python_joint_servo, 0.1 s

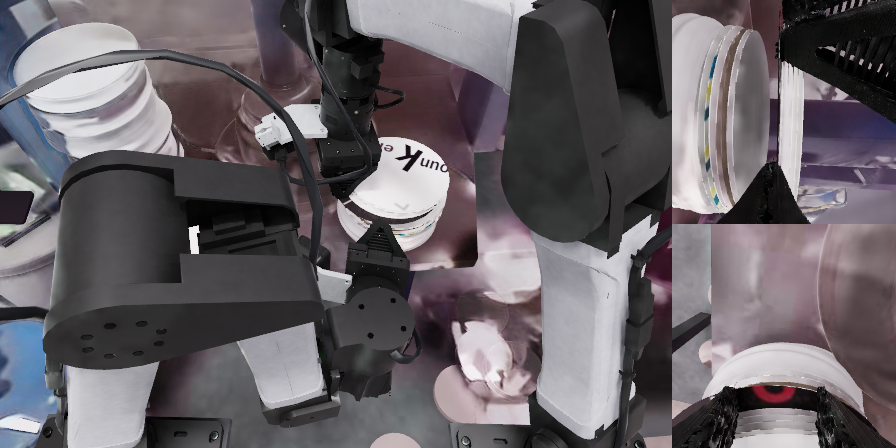R joints 35 116 102 -76 -5 -67, 307 5 106, -6 7 -100, 98 20 -5, 40. L joints -74 114 25 83 -67 -92, 241 -47 93, 99 -13 -6, 5 -6 100, 1. Camera -82 -3 552, 58 2 -81, 2 -100 -1
right.servo_j([0.605, 2.018, 1.778, -1.332, -0.093, -1.171])
right.gripper.move(0.040)
left.servo_j([-1.287, 1.992, 0.432, 1.457, -1.163, -1.612])
left.gripper.move(0.001)

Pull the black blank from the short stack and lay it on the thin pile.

right.servo_j([0.602, 2.010, 1.764, -1.349, -0.057, -1.173])
left.servo_j([-1.318, 1.980, 0.415, 1.450, -1.376, -1.633])
left.gripper.move(0.000)
